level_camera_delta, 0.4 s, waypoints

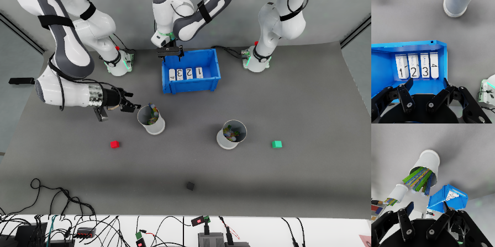R -271 652 359, 58 76 29, -57 12 81, 87. L -111 738 682, 1 100 1, -100 1 -2, 89. Camera 941, -4 94 34, 100 4 0

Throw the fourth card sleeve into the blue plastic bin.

R489506511503500506502 L500501499499499500499
